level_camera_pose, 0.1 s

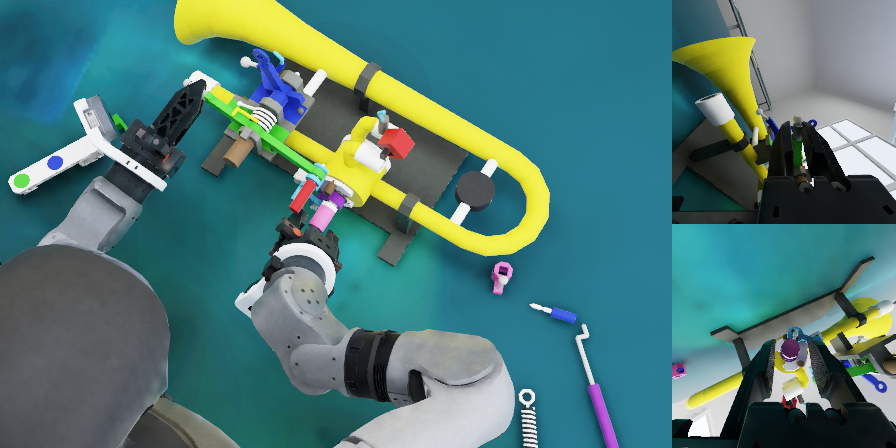R -22 878 335, 10 65 75, -76 -44 49, 33. L -147 795 458, 58 -20 79, 5 -96 -28, 10. Camera 949, 0 93 36, 100 0 0
R495720334510565575424456549033 L463699365558480579505404472010

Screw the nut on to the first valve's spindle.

R496719334524569568418476553034 L463699365558480579505404472003
